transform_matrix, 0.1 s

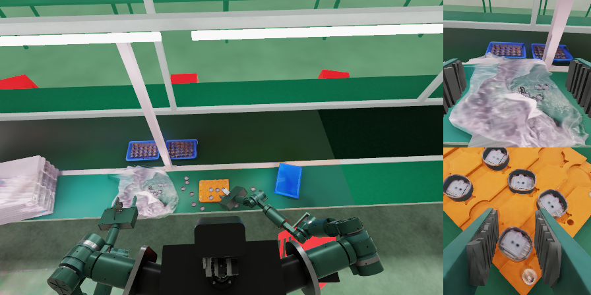R 469 -30 37, 49 44 -75, 67 -74 1, 28. L 363 461 284, 93 -1 -36, 1 -100 4, 80. Camera -137 1 1440, 56 -2 -82, -5 -100 -1
right matrix: 0.554 0.671 0.493 0.469 0.506 -0.742 0.440 -0.030 0.661 0.005 -0.750 0.037; gripper: 0.028
left matrix: 0.357 0.005 0.934 0.363 0.043 -0.999 -0.011 0.461 0.933 0.044 -0.357 0.284; gripper: 0.080

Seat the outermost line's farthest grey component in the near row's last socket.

right matrix: 0.561 0.666 0.492 0.468 0.505 -0.746 0.434 -0.030 0.656 0.004 -0.755 0.037; gripper: 0.000
left matrix: 0.358 0.005 0.934 0.363 0.042 -0.999 -0.011 0.461 0.933 0.043 -0.358 0.284; gripper: 0.079
